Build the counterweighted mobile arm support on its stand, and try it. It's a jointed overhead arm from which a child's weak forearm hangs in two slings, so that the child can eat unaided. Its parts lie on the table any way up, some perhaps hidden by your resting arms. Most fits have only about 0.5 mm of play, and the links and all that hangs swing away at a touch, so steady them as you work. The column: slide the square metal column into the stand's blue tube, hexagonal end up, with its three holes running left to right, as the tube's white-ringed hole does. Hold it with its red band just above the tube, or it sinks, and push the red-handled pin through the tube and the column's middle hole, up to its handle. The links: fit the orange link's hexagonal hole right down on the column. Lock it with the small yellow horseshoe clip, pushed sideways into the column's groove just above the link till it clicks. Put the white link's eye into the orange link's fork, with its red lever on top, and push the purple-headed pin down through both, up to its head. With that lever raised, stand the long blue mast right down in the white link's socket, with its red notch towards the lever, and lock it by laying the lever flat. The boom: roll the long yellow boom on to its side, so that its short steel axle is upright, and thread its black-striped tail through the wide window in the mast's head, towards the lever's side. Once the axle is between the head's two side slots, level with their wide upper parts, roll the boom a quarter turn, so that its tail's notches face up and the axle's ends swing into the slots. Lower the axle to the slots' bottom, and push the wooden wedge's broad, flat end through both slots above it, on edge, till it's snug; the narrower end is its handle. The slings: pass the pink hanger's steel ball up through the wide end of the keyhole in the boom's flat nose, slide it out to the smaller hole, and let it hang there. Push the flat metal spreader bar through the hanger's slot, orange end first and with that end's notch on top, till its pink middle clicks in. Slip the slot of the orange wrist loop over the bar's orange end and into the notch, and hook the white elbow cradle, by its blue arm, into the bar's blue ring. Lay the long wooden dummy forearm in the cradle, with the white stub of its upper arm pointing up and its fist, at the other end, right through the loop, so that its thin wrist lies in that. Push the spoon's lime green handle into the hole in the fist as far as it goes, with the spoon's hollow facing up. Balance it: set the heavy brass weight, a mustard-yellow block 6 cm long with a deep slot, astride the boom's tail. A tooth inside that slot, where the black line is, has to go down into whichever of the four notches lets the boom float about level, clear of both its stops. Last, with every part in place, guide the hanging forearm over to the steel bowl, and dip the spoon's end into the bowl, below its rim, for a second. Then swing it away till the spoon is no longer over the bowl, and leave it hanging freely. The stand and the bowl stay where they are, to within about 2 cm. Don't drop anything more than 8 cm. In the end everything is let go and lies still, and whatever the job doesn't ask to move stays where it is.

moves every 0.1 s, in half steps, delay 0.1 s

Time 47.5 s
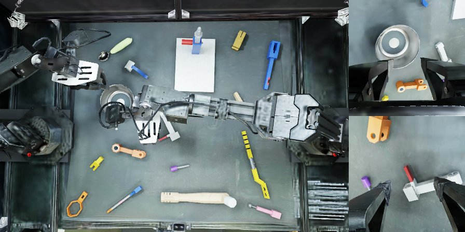C584 R473683253489596474497526597049 L439673288535593489407536507040

R443474458534528515500 L489518500495496504500
R446480455533530517500 L489518500495496504500
R454500449525524520500 L489518500495496504500
R466514447519516520500 L487518501496496506500
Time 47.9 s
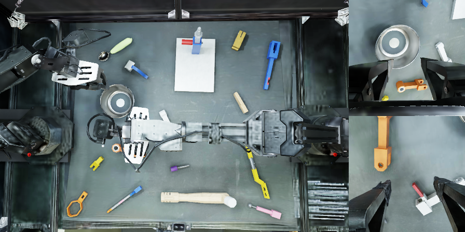C584 R464682246482598496515507599049 L439673288535593489407536507040

R476522456514512518500 L487518501496496506500
R483512468510508515500 L487518501496496506500
R488502475508504514500 L489518500493496505500
R492496480505502513500 L489518500493496505500
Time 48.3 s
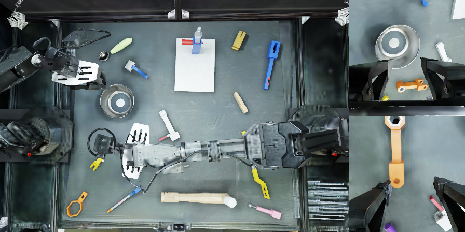C584 R461689239476597505522501598049 L439673288535593489407536507040

R492490480504502511500 L488518503496496506500
R492480480503502512500 L490518502496496506500
R493476481503500512500 L490518502496496506500
R493476481503500512500 L490518502495496504500
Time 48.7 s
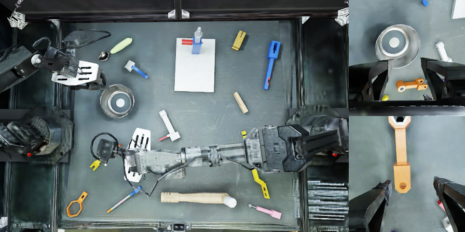C584 R461694236474596508524499597049 L438673288535593489407536507040

R493474481503500514500 L490518502495496504500
R492468486503500512500 L490518502495496504500
R491466488501498513500 L490518502496496506500
R491466488500498511500 L490518502496494506500
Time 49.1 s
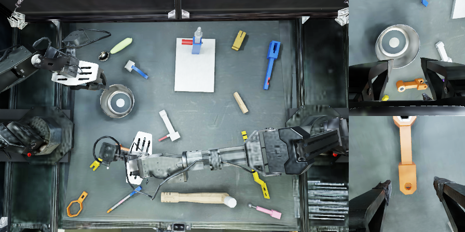C584 R462697234473596509524498597049 L438673288535593489407536507040

R492466490500500511500 L490518502496496506500
R492464490502500510500 L490518502495496504500
R491462493502498510500 L490518502495496504500
R491462493499498509500 L490518502496496506500
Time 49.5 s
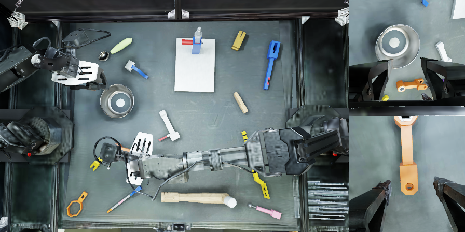C584 R462697234472596510525498597049 L438673288535593489407536507040

R491462493499498509500 L490518502496496506500
R491462495499498509500 L490518502496496506500
R491462495501498508500 L490518502495496504500
R491460495502498510500 L490518502495496504500
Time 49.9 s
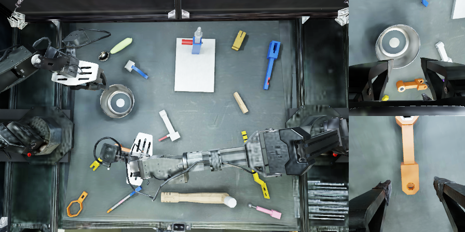C584 R462697233472596509525498597049 L438673288535593489407536507040

R491460495502498510500 L490518502496496506500
R489460494500498511500 L490518502496496506500
R491462493499498509500 L490518502496496506500
R491462493499498509500 L490518502495496504500
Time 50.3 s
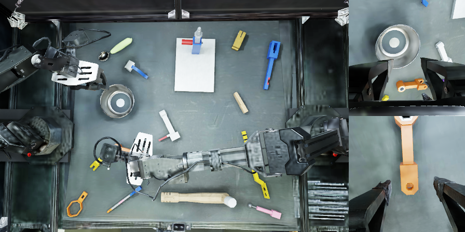C584 R462697233472596510525497597049 L438673288535593489407536507040

R491462495499498509500 L489516500495496504500
R489452494501498513500 L490518502496496506500
R486442493501498514500 L490518502496494506500
R486436491501498514500 L490518502496496506500
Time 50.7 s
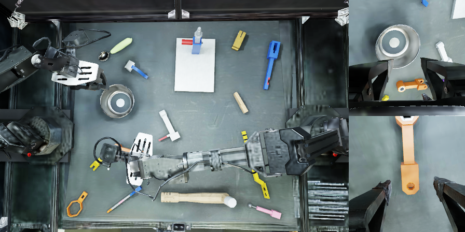C584 R461696233471595509525498597049 L438673288535593489407536507040

R487436490501498514500 L489518500495496504500
R487440490500498515500 L489516500495496504500
R487444490499498513500 L490518502495496504500
R491458493500498511500 L490518502496496506500
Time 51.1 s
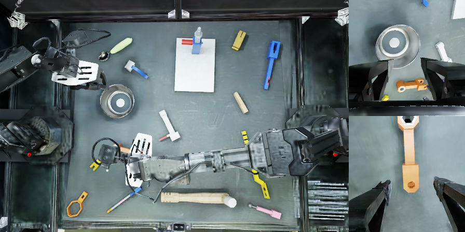C584 R461693233469595510524498597049 L438673288535593489407536507040

R493472494500498506500 L490518502496496506500
R494474496500498506500 L490518502496496506500
R496480495 L489516500495496504500
R495486498500500504500 L489516500495496504500
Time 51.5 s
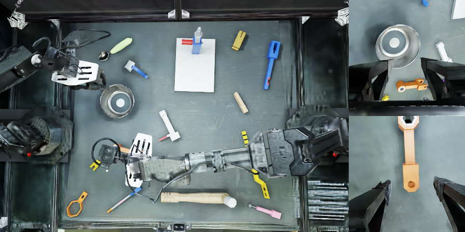C584 R461693233469595510525498597049 L438673288535593489407536507040

R497490497 L490518502495496504500
R496488500 L490518502496496506500
R495488498501498504500 L490518502496496506500
R496486500 L490518502496496506500
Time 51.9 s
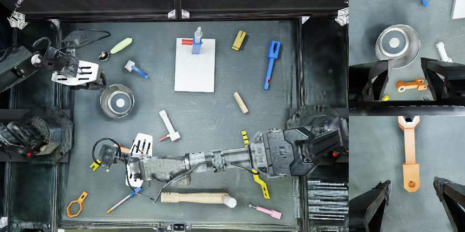C584 R461694233469595509524499597049 L438673288535593489407536507040

R495488498 L489516500495496504500
R492486497 L489516500495496504500
R492486497 L490518502496496506500
R493486498 L490518502496496506500
R493484498 L490518502495494504500
R492484497 L489516500495496504500
R493484498 L489518500496496506500
R493484498 L489518500496496506500
R492484497 L489518500495496504500
R491484499 L489518500495496504500
R493484498 L489518500496496506500
R492484497 L489518500496494506500
R491484499 L489518500496496506500
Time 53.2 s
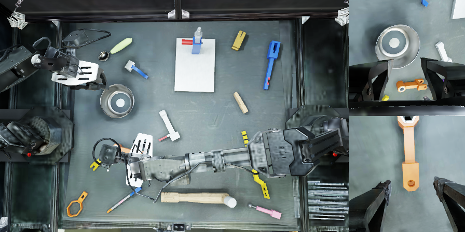C584 R461694233470595509525498597049 L438673288535593489407536507040

R493484498 L489518500495496504500
R493484498 L491518499495496504500
R484498498500500506500 L489518500495496504500
R476514499499500509500 L489518500495496504500
R474524500499500509500 L489518500496496506500
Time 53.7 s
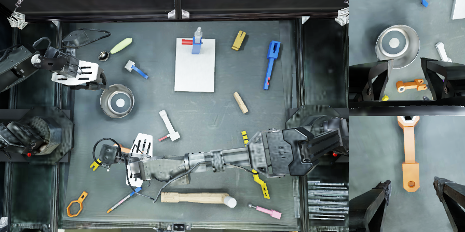C584 R461696233470595509524498597049 L438673288535593489407536507040

R475520501499500509500 L487518501496496506500
R479516502500500506500 L489518500496496506500
R484502502500500506500 L489518500495496504500
R482496503501500508500 L489518500495496504500
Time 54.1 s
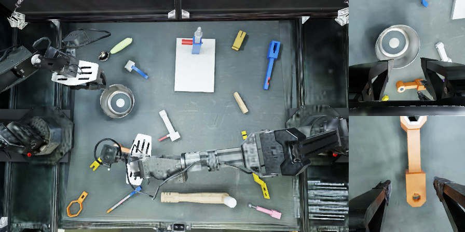C584 R460702232470595509524498597049 L438673288535593489407536507040

R483494505501500508500 L489518500496496506500
R484498504500502506500 L487518501496496506500
R484492504500502506500 L489518500496496506500
R484486504501500508500 L489518500495496504500
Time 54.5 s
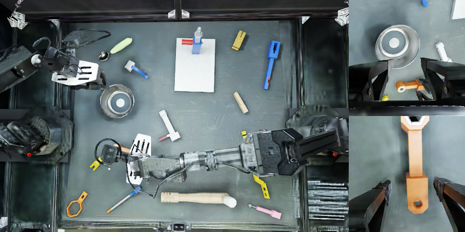C584 R459705232470595509524498597049 L438673288535593489407536507040

R486486503501500508500 L489518500495496504500
R486484503500500506500 L489518500496496506500
R489484504 L489518500494496507500
R491488506 L489518500496496506500
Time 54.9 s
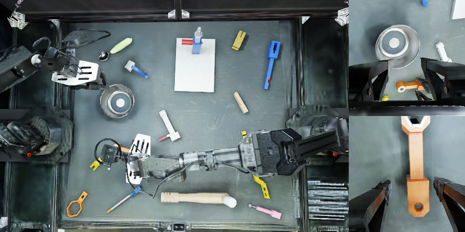C584 R459705232469595509524499597049 L438673288535593489407536507040

R493492505500500504500 L489518500495496504500
R493496505 L489518500495496504500
R496494506 L490518502496496506500
R495492509 L489518500496496506500
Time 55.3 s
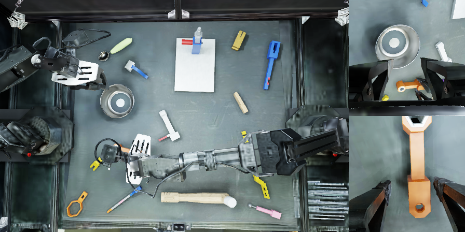C584 R458706232469595509524499597049 L438673288535593489407536507040

R494490507 L490518502496496506500
R494488507 L489518500495496504500
R494488507 L489516500495496504500
R494488507 L490518502496496506500
R492488507 L490518502496496506500
R492488507 L490518502495496504500
R496490506 L489516500495496504500
R496488506 L490518502496496506500
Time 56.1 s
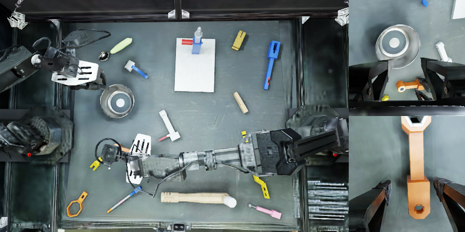C584 R458706232469595509524499597049 L438673288535593489407536507040

R495490504 L490518502496496506500
R494488507 L490518502495496504500
R493488505 L489516500495496504500
R494488507 L490518502496496506500
R495488504 L490518502496496506500
R493484505 L490518502496496506500
R491480506 L489518500495496504500
R493482505 L489516500495496504500
R491482504 L490516502495494504500
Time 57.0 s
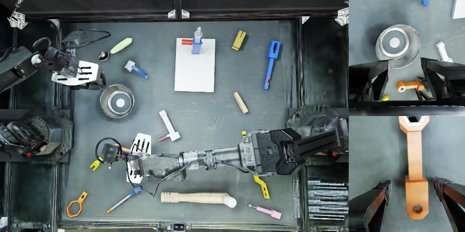C584 R459706233469595509524499597049 L438673288535593489407536507040

R493486503 L492516501495496504500
R494486500 L492516501495496504500
R492488501 L492514501495496504500
R494490500 L492514501497496503500
R494490502 L492514501497496503500
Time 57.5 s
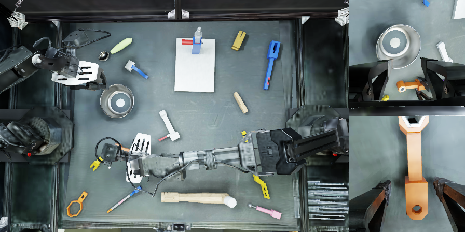C584 R458706233469595509524499597049 L438673288535593489407536506040

R496490501 L492514501497496503500
R496490501 L492512501495496504500
R496490501 L492512501495496504500
R496490501 L492510501
R496490501 L494510500
R496490501 L494510500
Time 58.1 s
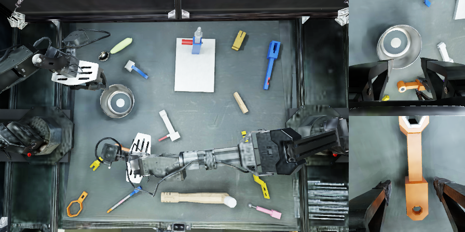C584 R458706233469595509524499597049 L438674288534593488407535506040

R496490501 L496510500
R496490501 L496510500
R496490501 L496508500
R498490501 L496508500
R498490501 L496508500
R496488501 L496508500
R496488501 L496508500
R498488501 L496508500
R498488501500502500460 L496508500
R496488501500502500460 L496508500
R494488500501500502464 L496508500
R494490500501500502479 L496508500
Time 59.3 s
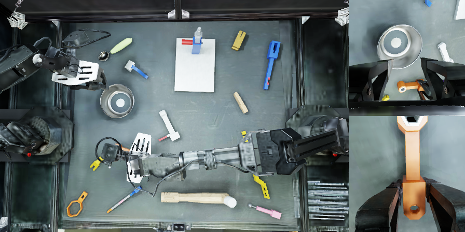C584 R459706233470595509524498597022 L438674288534593488406535505040

R491490499500500504479 L496506500
R493490498499500503479 L496508500
R493490498 L496506500
R494492500 L496506500
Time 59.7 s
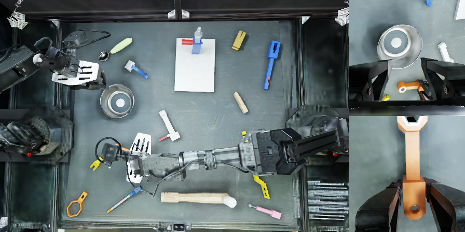C584 R459706233470595509524498597022 L438674288534593488406535505040

R493490498 L496506500
R494490500 L496506500
R494490500 L496506500
R494490500 L496506500
R494490500 L496506500
R494490500 L496506500
R494492500 L496506500
R495492498 L496506501
R496494500 L498504501
R496494501
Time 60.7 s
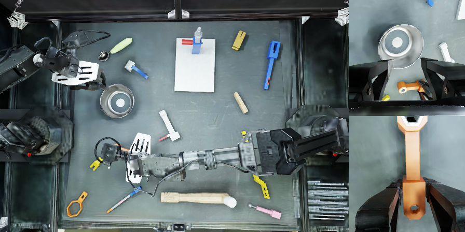C584 R458706233469595509524499597022 L437675288534593487406534504040

R496496501
R497496499
R497496499
R496496501
R496496501
R496496501
R496496501
R496496501
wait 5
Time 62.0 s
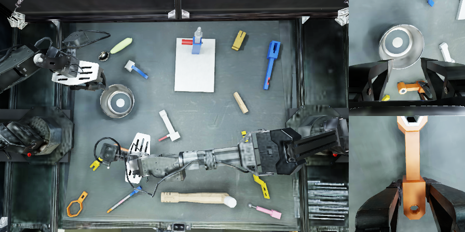C584 R458705233469595509525499597022 L437675288533593487406534504040

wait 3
R502484499
R502466499
R501450504501502502490
R499436509
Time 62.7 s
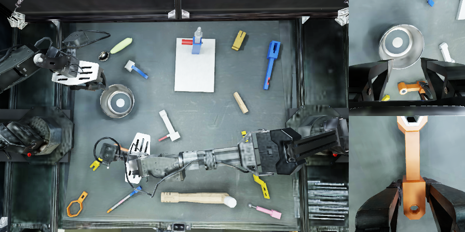C584 R458704233470595509525498597022 L437675288533593487406534504040

R502424533501512504490
R508418553500520504490
R508430553500520504490
R512438558500522504490
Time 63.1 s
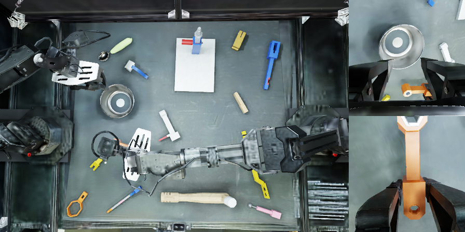C584 R459696238471595512532498595022 L437675288533593487406534504040

R518444562501526502490
R525446570501528502490
R521458554502520499490
R524458555503520501490
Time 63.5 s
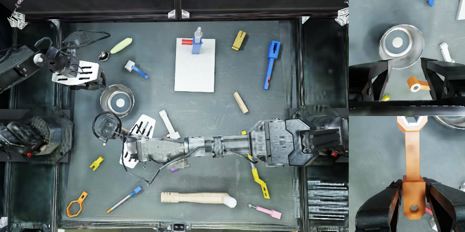C584 R461689249473595516546498589022 L437675288533593487406534504040

R528456555502524499490
R533446562501528502490
R526460550501522502490
R531462552501522502490
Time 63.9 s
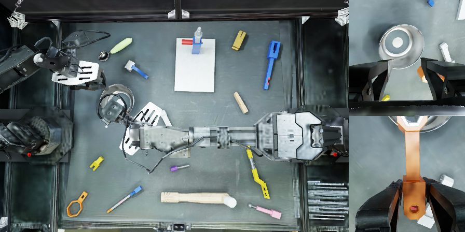C584 R464683258476595520558498582022 L437675288533593487406534504040

R537460554502524499490
R541452561502528499490
R532464548503520501490
R534464549503522501490
